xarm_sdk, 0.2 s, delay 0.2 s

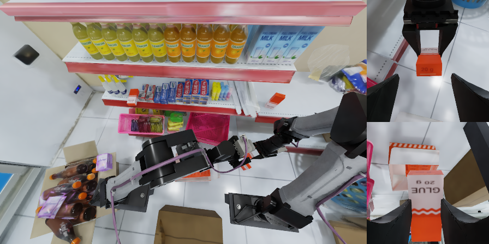R 227 -314 306, -20 21 -96, -94 -33 12, 36. L 215 -242 373, 30 -91 -30, -94 -34 10, 72. Camera 58 4 976, 45 8 -89, 10 -99 -4
right.set_servo_cartesian([226.7, -314.4, 306.0, 172.9, 15.3, -72.5])
right.set_gripper_position(348)
left.set_servo_cartesian([214.9, -241.6, 373.3, 162.4, -71.5, -53.3])
left.set_gripper_position(702)

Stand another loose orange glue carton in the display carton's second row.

right.set_gripper_position(287)
left.set_servo_cartesian([213.3, -258.5, 345.1, 155.9, -72.3, -47.3])
left.set_gripper_position(700)
